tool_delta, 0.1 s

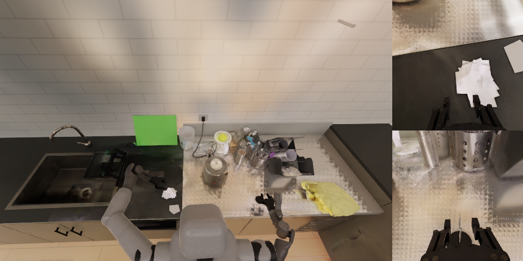R 503 1140 469, 0 38 93, 100 0 -1, 35. L -224 1184 559, 67 75 -5, -7 0 -100, 38. Camera 1247, 1 72 69, 100 -2 0

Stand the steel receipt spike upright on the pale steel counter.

R502500507500501500495 L500500500500500500499
